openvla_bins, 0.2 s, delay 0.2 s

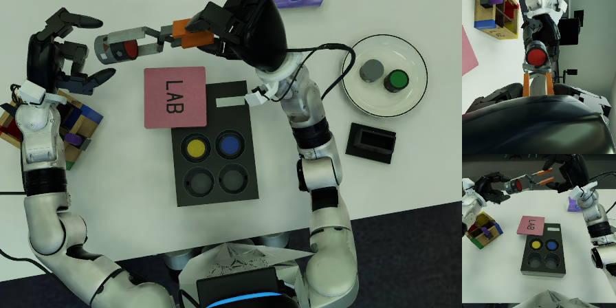R -49 -175 525, -95 -8 31, -28 -23 -93, 35, tips -30 65 129, -30 106 123, -56 44 53. L -200 -165 571, 98 -17 -4, -18 -93 -33, 62, tips 29 48 123, 33 122 125, 53 41 49. Camera 780, 0 -12 -99

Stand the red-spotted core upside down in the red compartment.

128 128 127 129 127 128 0 128 128 128 128 128 128 128 128 128 126 128 127 129 129 127 80 128 128 128 128 128 128 128 128 128
